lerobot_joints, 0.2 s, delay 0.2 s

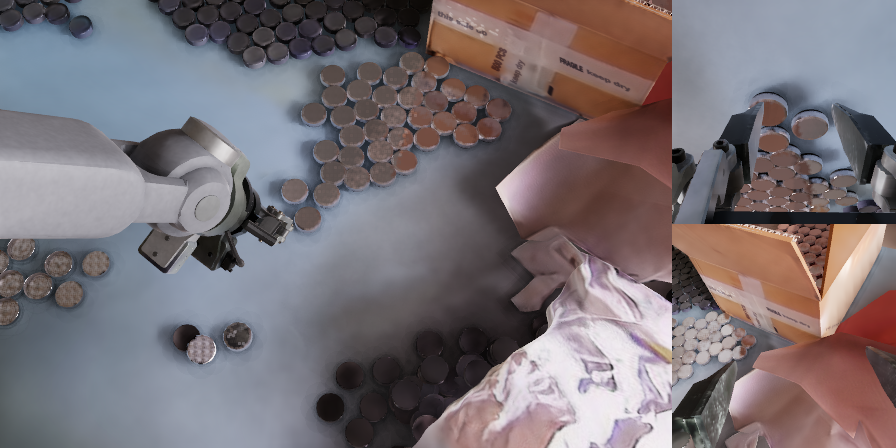R joints -39 -7 1 119 100 -23 12, 541 -321 294, 78 25 -57, 28 -96 -3, 88. L joints 131 55 -67 -106 57 -23 21, 488 147 54, 30 -17 -94, 52 85 1, 47. Camera 102 13 977, 39 5 -92, 13 -99 0
{"right_j1.pos": -39.4, "right_j2.pos": -6.6, "right_j3.pos": 1.4, "right_j4.pos": 119.0, "right_j5.pos": 100.2, "right_j6.pos": -23.2, "right_j7.pos": 12.0, "right_grip.pos": 100, "left_j1.pos": 130.6, "left_j2.pos": 54.9, "left_j3.pos": -66.6, "left_j4.pos": -106.1, "left_j5.pos": 56.7, "left_j6.pos": -22.9, "left_j7.pos": 20.6, "left_grip.pos": 53}

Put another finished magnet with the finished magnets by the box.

{"right_j1.pos": -39.4, "right_j2.pos": -6.6, "right_j3.pos": 1.4, "right_j4.pos": 119.0, "right_j5.pos": 100.2, "right_j6.pos": -23.2, "right_j7.pos": 12.0, "right_grip.pos": 100, "left_j1.pos": 126.2, "left_j2.pos": 43.8, "left_j3.pos": -58.3, "left_j4.pos": -125.9, "left_j5.pos": 65.3, "left_j6.pos": -17.1, "left_j7.pos": 27.6, "left_grip.pos": 53}
